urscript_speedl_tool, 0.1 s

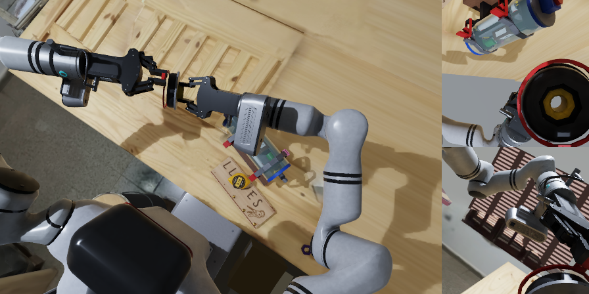R -124 453 217, -92 20 34, 20 -52 83, 30. L -159 389 221, 96 25 -10, 11 -3 99, 14. Camera 763, -10 97 20, 99 10 0

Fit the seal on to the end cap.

speedl(in_tool([0.000, 0.000, 0.000, 0.00, 0.00, 0.00]), a=5) # right
rq_move(255) # right
speedl(in_tool([0.000, 0.000, 0.000, 0.00, 0.00, 0.00]), a=5) # left
rq_move(255) # left
